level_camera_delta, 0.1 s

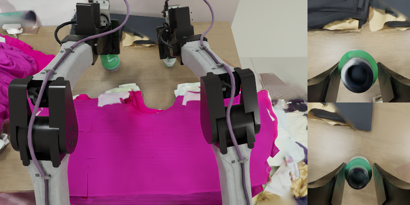R 50 660 620, -16 63 76, 98 1 21, 46. L -165 620 606, 4 59 81, 100 0 -5, 62. Camera 726, -1 85 52, 100 1 0

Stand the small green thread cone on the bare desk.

R504509497497500498523 L500503498499500500524
